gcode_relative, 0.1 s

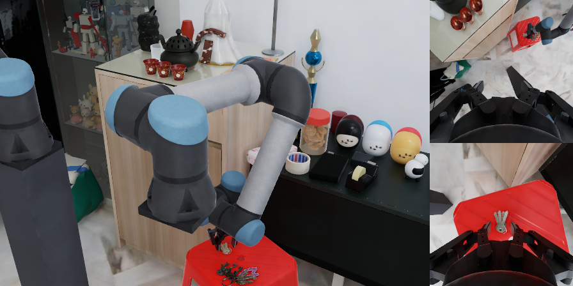R 360 -176 32, 10 13 -99, 77 -64 0, 46. L 326 256 749, -3 0 -100, -64 -77 2, 85. Camera -674 -705 1048, 77 43 -48, 48 -87 0

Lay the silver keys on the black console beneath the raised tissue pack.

T1 G91 G1 X0.1 Y0.2 Z-0.4 A0.0 B0.0 C0.0 S46.0
